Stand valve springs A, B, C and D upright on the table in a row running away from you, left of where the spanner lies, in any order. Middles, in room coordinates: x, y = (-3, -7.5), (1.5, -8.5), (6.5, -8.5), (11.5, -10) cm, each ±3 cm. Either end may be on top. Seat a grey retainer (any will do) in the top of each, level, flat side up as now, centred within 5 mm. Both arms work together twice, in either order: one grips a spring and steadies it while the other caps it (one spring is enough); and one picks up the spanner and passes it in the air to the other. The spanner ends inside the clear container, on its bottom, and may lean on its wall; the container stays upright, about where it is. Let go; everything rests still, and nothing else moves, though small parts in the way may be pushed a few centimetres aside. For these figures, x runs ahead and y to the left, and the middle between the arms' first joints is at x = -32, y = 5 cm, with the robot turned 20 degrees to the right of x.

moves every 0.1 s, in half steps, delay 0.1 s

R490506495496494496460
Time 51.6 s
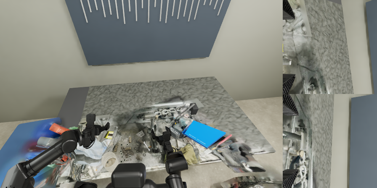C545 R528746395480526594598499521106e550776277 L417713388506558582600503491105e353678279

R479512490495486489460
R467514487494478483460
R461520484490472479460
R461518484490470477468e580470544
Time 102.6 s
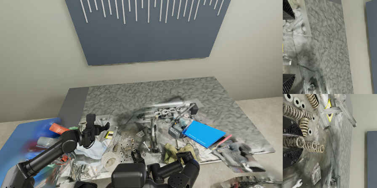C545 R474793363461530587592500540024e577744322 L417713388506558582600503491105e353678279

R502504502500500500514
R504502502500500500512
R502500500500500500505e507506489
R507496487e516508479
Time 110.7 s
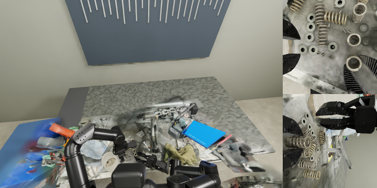C545 R478792352413523544545499589026e601732299 L449790345490599497543502410029e404672333

R495496491 L503512494496504504500
R495496491 L503510494e503524510
R495496493 L502508496498502502500e495524508
R493496493 L505508494
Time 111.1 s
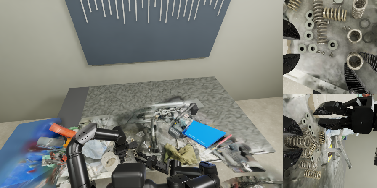C545 R479792352413521545546500589026e601734298 L449792344488599495541501409029e405675334

R494496495 L502504496
R498496498
hold
hold
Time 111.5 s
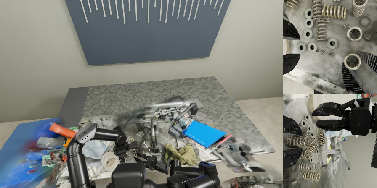C545 R478792351412521544545500590026e600734299 L449792343488599495541500409029e405677335

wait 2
R502512498 L504524498498502500500
R504526498 L506548499
R502530496 L502546496
R500524496 L498532498
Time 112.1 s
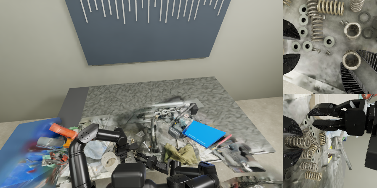C545 R478794351412520544544499590026e600735299 L450798343488599494540499408029e406680336

R498516498 L498518502e491530505
R498512498 L498512502e489530505
R498506498 L502508500500500500485
L502504502500500500485
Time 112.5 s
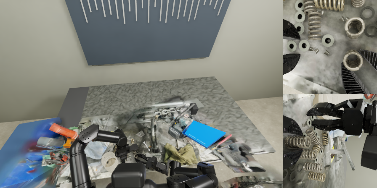C545 R478797351412521544544499590026e599736299 L450801343488599494540499408028e405685338

L500500502500500500489
L500500502500500500492
L500488502500500500492
L498476502500498500492
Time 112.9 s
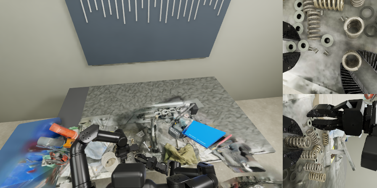C545 R478797351412521543544500590026e599737299 L450801343488599494540499408023e405685338

L517458508500492500490e502482496
L537446513502488500490e518478498
L537456517502490498490
L541462518502488500490
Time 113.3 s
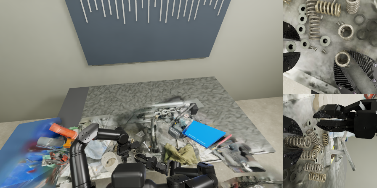C545 R478797351412521543544500590026e599737299 L454793344488599493545499411023e407682337

L550462519502484500490
L556460525502484500490e542486502
L554462525502482500490e540492502
L558462521500480500490
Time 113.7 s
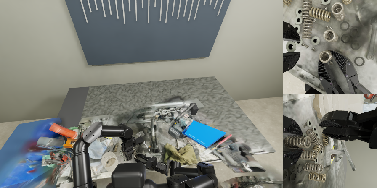C545 R478797351412521543544500590026e599737299 L465786347489599492555499416023e415678337

L552464521502482500490
L530476519504488500490e518500502
L525490516502486500490e510514505
L531498509498482500490
